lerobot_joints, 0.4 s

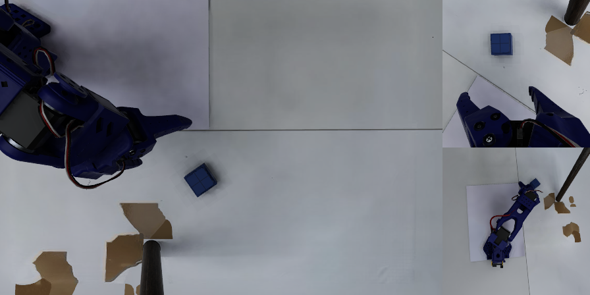R joints 36 -12 27 58 76, 177 -121 58, 24 -18 -95, -79 -61 -8, 68. Camera 262 -97 419, 0 -3 -100, 100 8 -1
{"j1.pos": 36.2, "j2.pos": -12.4, "j3.pos": 26.7, "j4.pos": 58.1, "j5.pos": 76.1, "grip.pos": 60}

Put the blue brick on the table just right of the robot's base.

{"j1.pos": 35.9, "j2.pos": 16.3, "j3.pos": -7.6, "j4.pos": 66.8, "j5.pos": 76.6, "grip.pos": 56}
